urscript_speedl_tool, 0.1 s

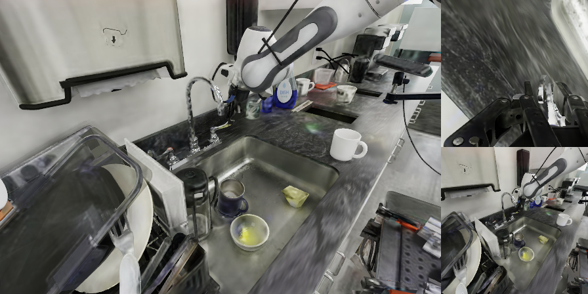R 26 365 787, -24 94 23, 14 27 -95, 29. Camera 453, -2 53 85, 100 4 0

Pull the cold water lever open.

speedl(in_tool([-0.002, 0.029, -0.016, 0.00, -0.02, 0.30]), a=5)
rq_move(174)
